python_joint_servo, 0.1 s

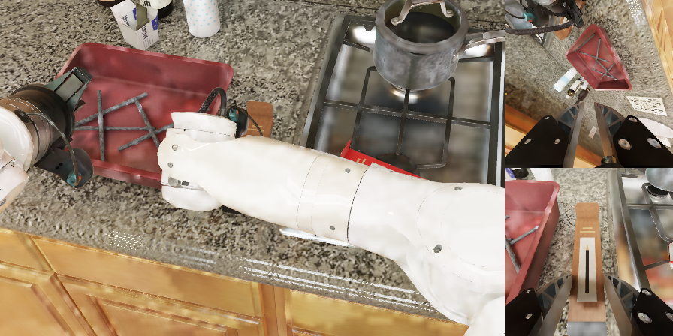R joints 2 -91 -6 -67 147 9 -78, 576 85 45, 57 -8 -82, -15 -99 -1, 45. L joints -98 -58 89 -122 -17 2 -27, 502 284 289, 79 8 -61, -46 73 -50, 17. Camera -13 -19 839, 60 9 -79, 6 -100 -7
right.servo_j([0.031, -1.593, -0.099, -1.167, 2.567, 0.149, -1.363])
right.gripper.move(0.045)
left.servo_j([-1.714, -1.019, 1.558, -2.132, -0.290, 0.033, -0.473])
left.gripper.move(0.017)

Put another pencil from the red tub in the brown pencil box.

right.servo_j([0.058, -1.613, -0.170, -1.140, 2.627, 0.129, -1.316])
right.gripper.move(0.031)
